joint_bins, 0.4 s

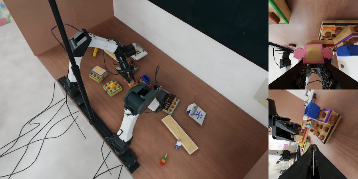R joints 8 111 42 20 -63 23, 337 -52 65, 18 92 -36, 29 -40 -87, 0. L joints -14 109 72 -46 44 -101, 322 50 104, -8 -71 -70, 99 -10 -1, 31. Camera -168 -549 1070, 38 44 -81, 76 -65 0

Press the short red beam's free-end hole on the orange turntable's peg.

128 128 128 127 127 127 0 130 131 124 134 128 128 0
